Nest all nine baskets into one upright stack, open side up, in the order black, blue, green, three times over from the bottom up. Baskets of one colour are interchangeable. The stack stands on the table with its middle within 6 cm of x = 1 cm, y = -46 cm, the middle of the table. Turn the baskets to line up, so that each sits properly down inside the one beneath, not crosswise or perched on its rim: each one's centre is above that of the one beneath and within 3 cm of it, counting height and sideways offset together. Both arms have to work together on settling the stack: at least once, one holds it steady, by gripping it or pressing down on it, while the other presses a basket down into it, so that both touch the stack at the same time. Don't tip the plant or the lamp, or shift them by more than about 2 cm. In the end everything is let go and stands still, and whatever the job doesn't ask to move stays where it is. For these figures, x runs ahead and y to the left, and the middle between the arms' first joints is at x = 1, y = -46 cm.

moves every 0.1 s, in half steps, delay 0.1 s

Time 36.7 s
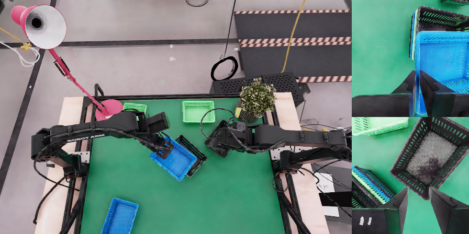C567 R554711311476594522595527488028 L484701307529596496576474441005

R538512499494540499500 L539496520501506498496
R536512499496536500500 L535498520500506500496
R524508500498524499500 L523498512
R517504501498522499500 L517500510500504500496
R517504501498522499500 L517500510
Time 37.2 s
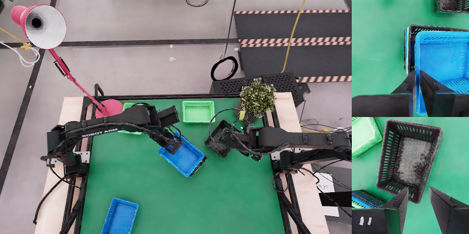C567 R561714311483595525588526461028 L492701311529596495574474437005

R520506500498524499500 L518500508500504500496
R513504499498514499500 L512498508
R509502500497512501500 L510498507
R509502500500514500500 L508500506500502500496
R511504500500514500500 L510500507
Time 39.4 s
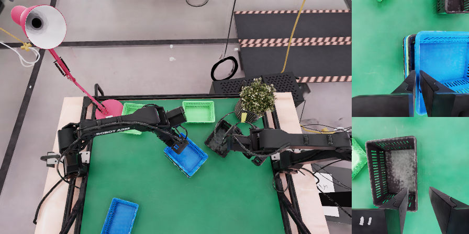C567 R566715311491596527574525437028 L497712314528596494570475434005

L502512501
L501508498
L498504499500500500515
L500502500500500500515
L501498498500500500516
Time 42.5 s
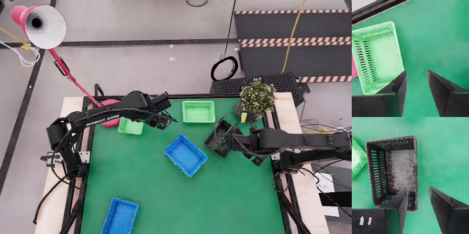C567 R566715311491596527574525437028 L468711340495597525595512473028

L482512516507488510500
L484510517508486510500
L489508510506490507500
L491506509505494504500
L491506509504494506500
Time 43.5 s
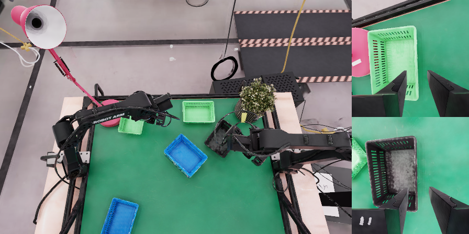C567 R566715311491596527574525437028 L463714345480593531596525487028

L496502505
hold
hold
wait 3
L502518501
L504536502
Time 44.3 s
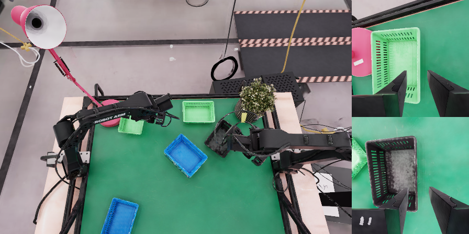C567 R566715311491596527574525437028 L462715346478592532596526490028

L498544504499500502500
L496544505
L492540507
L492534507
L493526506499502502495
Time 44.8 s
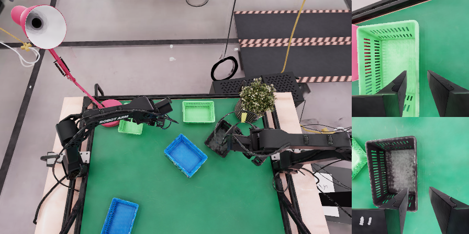C567 R566715311491596527574525437028 L461725347478592532596527490028

L496520505500502500495
L498512504500500500495
L499508502
L500504500500500500477
L500502500500500500478
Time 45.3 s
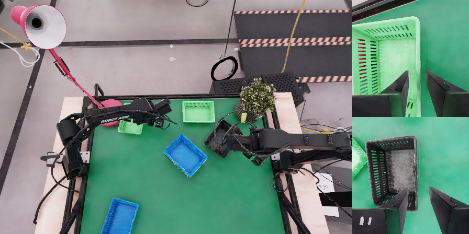C567 R566715311491596527574525437028 L460729347478592532596527489017

L499502502500500500489
L499502502500500500495
L500482500500500500495
L501460498500500500495
L510420492
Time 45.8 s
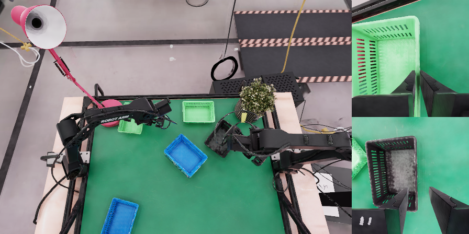C567 R566715311491596527574525437028 L460727347478592532596527489005

L516394483
L532398473
L542414466
L530456476
L510484493
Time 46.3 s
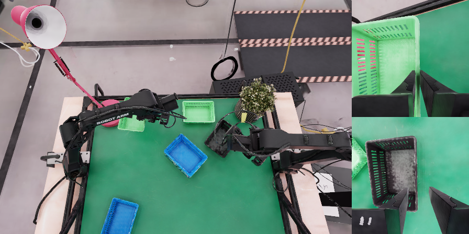C567 R566715311491596527574525437028 L467705342478592532596527489005

hold
hold
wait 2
L507496490498510499495
L516494479498520499495
L526490468500530500495
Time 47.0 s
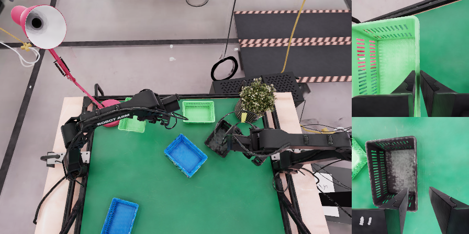C567 R566715311491596527574525437028 L469704341479592533595527486005

L531490459502536501495
L532488457501540498495
L530490458501542498495
L527490459500540500495
L528490458502540501495
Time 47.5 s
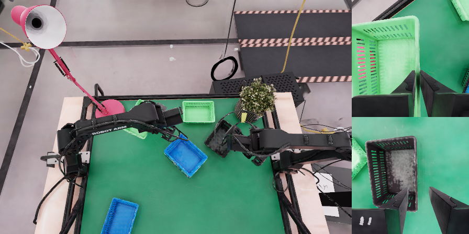C567 R566715311491596527574525437028 L476702331491592537586526456005

L527490459502540501495
L527492459501540498495
L523492462500540500495
L524492460500540500495
L523494462500540500495
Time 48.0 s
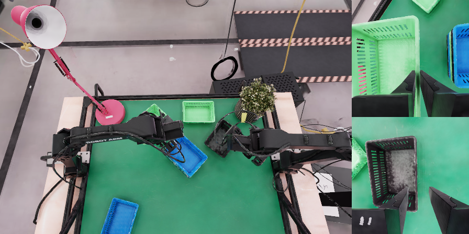C567 R566715311491596527574525437028 L483700321504592538565526429005

L523494464501540498495
L523494464501540498495
L523494464502540501495
L522496466502542501495
L521496468501542498495
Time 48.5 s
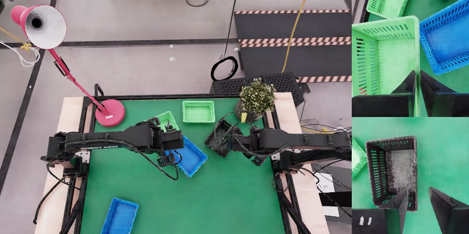C567 R566715311491596527574525437028 L488699312517592534536526411005

L521494468501540498495
L519496467500540500495
L519496471502540501495
L519498473502540501495
L520498474502540501495
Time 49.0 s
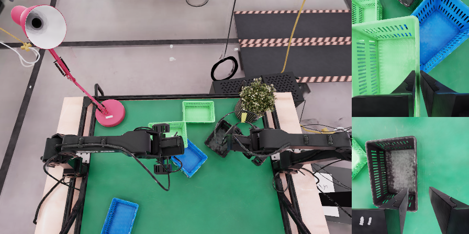C567 R566715311491596527574525437028 L494698304528593526503526403005

L520498474500540500495
L520496476501540498495
L521498477501540498495
L520500480501538498495
L518500484500532500495
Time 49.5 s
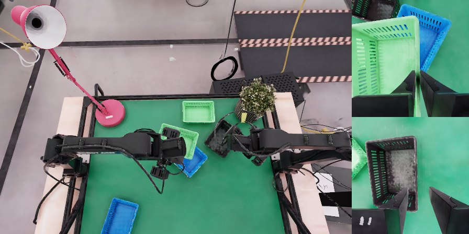C567 R566715311491596527574525437028 L498698298535592514470526408005

L514498489502526501495
L510498492502524501495
L510498493500524500495
L508500493500524500495
L505500494501516498495
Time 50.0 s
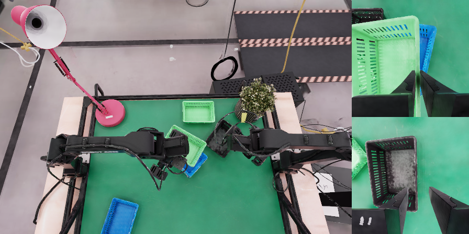C567 R566715311491596527574525437028 L502697295537593505449525418005

L507500494500520500495
L507500494500526500495
L507498494500524500495
L503500497500516500495
L503500499500506500495
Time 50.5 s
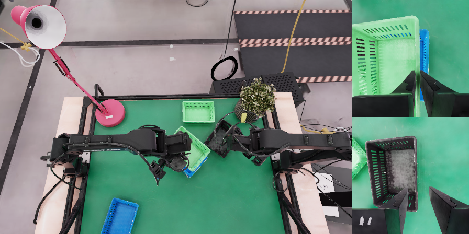C567 R566715311491596527574525437028 L503697294538593498435525428005

hold
hold
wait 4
R497516507 L498516495
R497534516500498500500 L493530490
R495546515 L495540491
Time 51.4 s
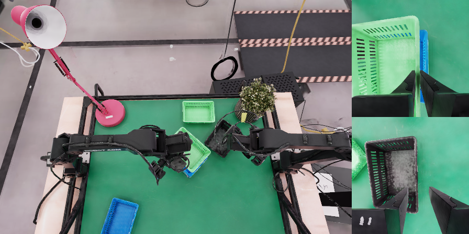C567 R566717312490596527574525437028 L503699293537593497434525429005

R492546512500496500500 L498540495501502498495
R494542508 L499536497
R494536508 L501536498
R495526506499498497495 L500526500
R496520505499498497495 L501520498
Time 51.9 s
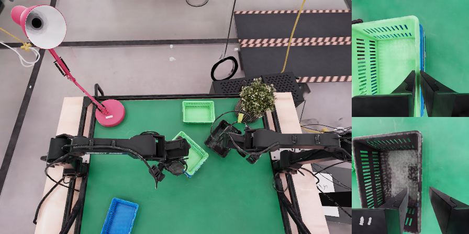C567 R565727315490596527575525439028 L502709292538592498434526429005

R499514502500498500495 L500512500
R499510502 L500508500
R500506500500500500477 L500504500500500500514
R500502500500500500478 L500500500500500500514
R500504500499500497490 L498500499500500500516
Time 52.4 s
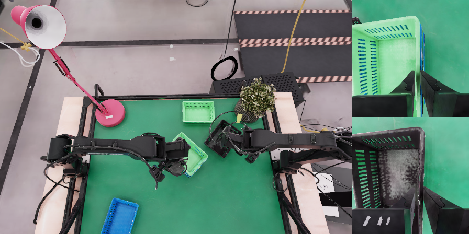C567 R564729316490596527575525439008 L502711292538592498434526430012

R500504500 L500498500500500500507
R500488500 L496492498500500500508
R503472499 L495484498500500500506
R500442500 L478458490
R500422500 L464434484
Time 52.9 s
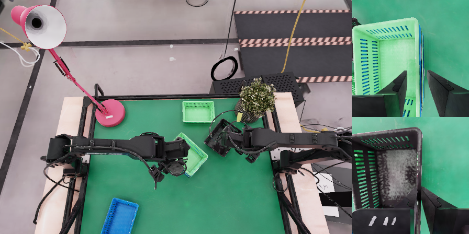C567 R564726316491596527576524439006 L501709292538592498434526430027

R500418500 L446432474
R503424499 L440444468
R500456500 L461472480
R498484499 L487490494
hold
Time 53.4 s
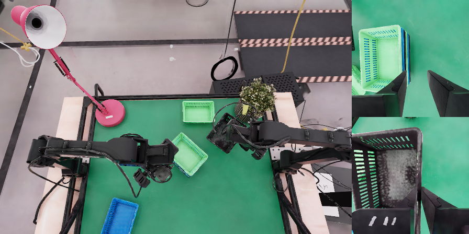C567 R565710316491596527576524439006 L491696286539592498434526430027

hold
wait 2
R499488502500492500496 L492504494496496500500
R500476504502482501496 L482510487493494501500
R496460505501472503496 L471514481488488501500
R492452503500466500496 L465516475486486502500
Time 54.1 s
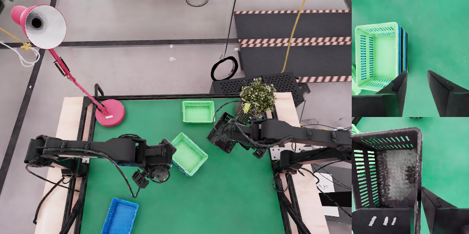C567 R564707316488596526580525446006 L489697285538592496436524427027

R484450502500462500496 L461516474486486502500
R479456502500462500496 L461518474485486504500
R472462498502464501496 L463518475485486504500
R467466496502464501496 L460518476487486505500
R461472494500462500496 L461518474488488503500
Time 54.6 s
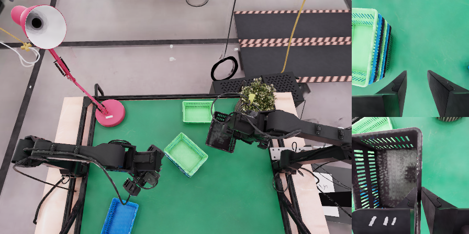C567 R559696316480596521593525473006 L479701279536593490446513417028

R459476493500462500496 L461518474487488505500
R456482491500464500496 L461516474487488505500
R454486490500464500496 L462518477487488505500
R451492491500464500496 L462518477487488505500
R451494491502462501496 L463518475486488507500
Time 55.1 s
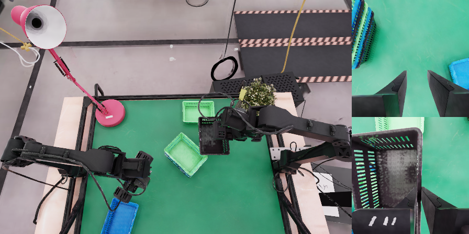C567 R549691315475596513597525504006 L469706273534593484454502411028

R449498490502462501496 L461518474486488507500
R448500490500462500496 L461516474486490507500
R447502491500464500496 L461518474488492508500
R445504491500464500496 L460518476490492508500
R446504489499464502496 L460516476490492508500
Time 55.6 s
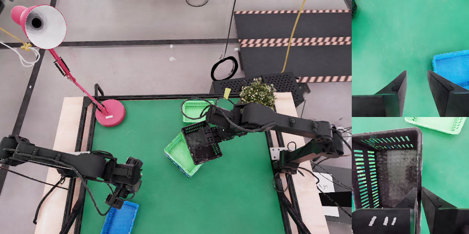C567 R536691312471596504590525535006 L460710267530593477463489408028

R448506490499466502496 L464516477490492508500
R467504492500478500496 L478510486493494506500
R471504496500480500496 L483508488493494506500
R471504496500478500496 L480508487493494506500
R473504497502478501496 L480510487493494506500
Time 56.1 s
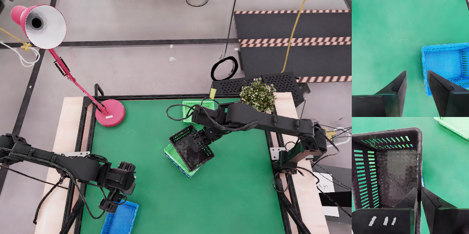C567 R525693310471596497580526554006 L453713263527593473470481407028

R484504497502486501496 L488506492496496505500
R487502499500488500496 L492504494497498503500
R486502498500488500496 L492504494497498503500
R486502498500488500496 L492504494497496503500
R489502500500490500496 L491504496497496503500
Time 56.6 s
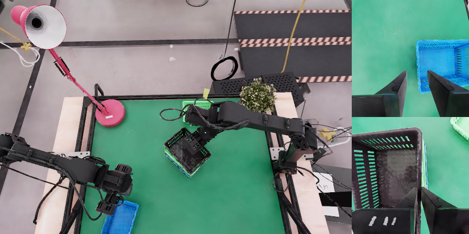C567 R521694310471596493572526565006 L450714261524592470474477406028

R489502500500490500496 L494502495497498503500
R494502499500494500496 L495502498
R494502499500496500496 L496502498499498502500
R492500499500494500496 L495504498498496504500
R492502499500492500496 L494502495
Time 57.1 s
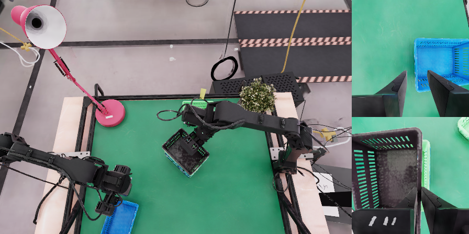C567 R519695309472596491568526569006 L448714260523592469476475406028

L496502498
hold
hold
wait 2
R504512506 L502518495
R508528510 L504538486
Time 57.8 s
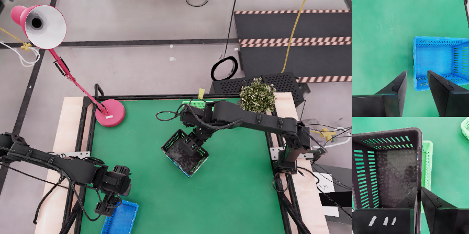C567 R518695309472596491566526571006 L448715259523592469477474406028

R507536510503502499496 L505548485
R504538506 L504548486
R501536503 L506540487
R500534500 L505534489
R500526500 L503526493499500502495
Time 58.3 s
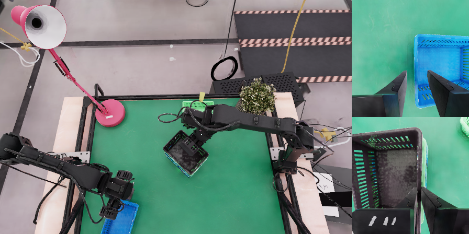C567 R519704311473596492566525571006 L449726256523592469477474406028

R502520501 L502520495499498502495
R502512501 L502514496
R500508500 L502508496
R500504500501500498515 L501504498500500500476
R500500500501500498515 L500502500500500500476
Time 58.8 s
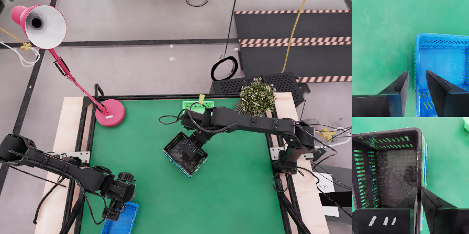C567 R519708311472596492566525571006 L449730255523592469478474406018

R500500500500500500516 L500502500500500500488
R501500498500500500506
R504494502500500500508 L500482500
R505484504500500500506 L498464499
R513456515 L502426501
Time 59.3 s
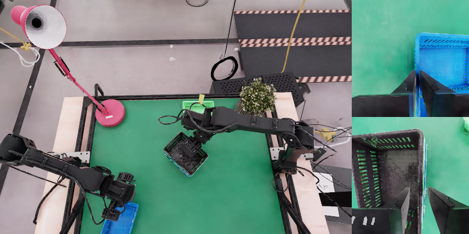C567 R519707311473596492566525571026 L449728255522592469478474406005

R521432527 L502402505
R523432546 L507398510
R521442556 L509406513
R510468535 L507446508
R504492511 L504482502
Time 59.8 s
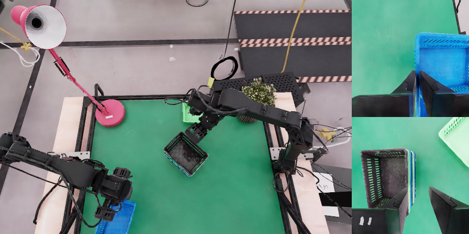C567 R524693321472596492566525570028 L451706257523592469478474406005

hold
hold
hold
hold
R502504510500498500500 L506494511500496500496
R503506517501496503500 L514486522500492500496
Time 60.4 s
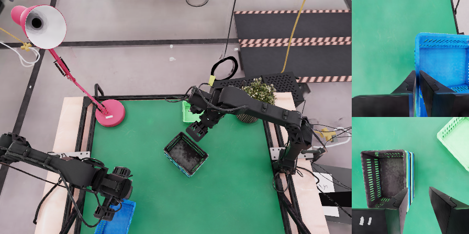C567 R524693321473596492566525571028 L451705257523592469479474406005

R503512528500492504500 L524476535501484498496
R502514534499488506500 L528474541501480498496
R503514537501488507500 L530474544500480500496
R505518537502488505500 L531478543500480500496
R505518537502488505500 L531478543500480500496
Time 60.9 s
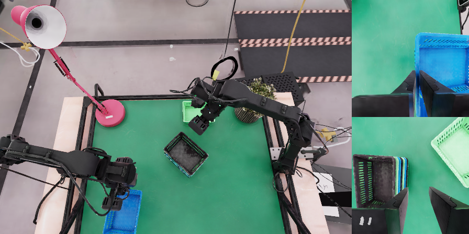C567 R525696329469595490560528575028 L457700266527592473492474404005

R505516537499488506500 L530478544500480500496
R503516537501490507500 L532480545500480500496
R503516537501488507500 L533482543500480500496
R503516537501488507500 L531484543500480500496
R503516537501488507500 L531484543500480500496
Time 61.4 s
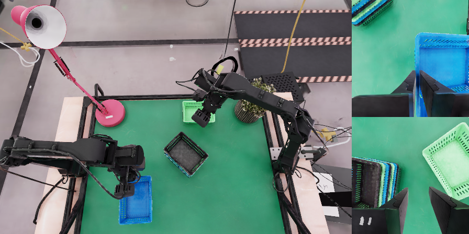C567 R526700338465593487550531581028 L465695277531592478509474404005

R505516537503488508500 L533486543500480500496
R503516537503488508500 L533486543500480500496
R504518535503488508500 L533488543500478500496
R505518537503488508500 L534490542501478498496
R505516537502488510500 L534492542500480500496
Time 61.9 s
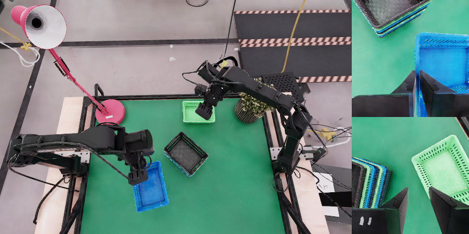C567 R527704347460590484539532586028 L473692287535592484526474407005

R505516537502488510500 L536492542500480500496
R503516537505488509500 L536492542500480500496
R503516537505488509500 L534494542500480500496
R502516538505488509500 L534496542500480500496
R504514539505488509500 L534496542500480500496
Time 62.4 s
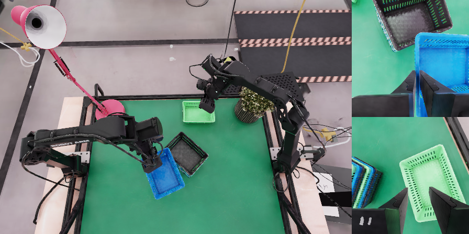C567 R528708357454587482528533590028 L482691298537592490542474413005

R504514539505488509500 L537496541500478500496
R503514537506488511500 L537496541500478500496
R504516535506488511500 L534496537500480500496
R505514533505490509500 L530496535501482498496
R503510523504492506500 L522500525500488500496
